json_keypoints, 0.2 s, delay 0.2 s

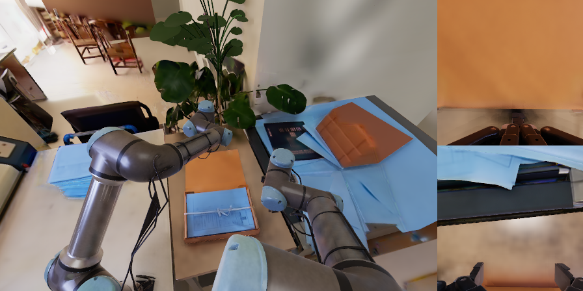R 347 -274 75, 0 0 -100, -100 -10 0, 88. L 719 -13 13, 1 0 -100, -10 100 0, 0. Camera -54 -67 898, 67 0 -74, -2 -100 -2
{"right": {"points": [347.2, -274.0, 195.0, 400.5, -268.8, 74.9, 293.4, -279.5, 75.2]}, "left": {"points": [718.1, -12.9, 132.6, 717.9, -3.0, 12.6, 719.8, -23.0, 12.6]}}

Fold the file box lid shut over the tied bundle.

{"left": {"points": [710.6, -13.6, 130.7, 710.1, -3.5, 10.7, 712.0, -23.4, 10.7]}}
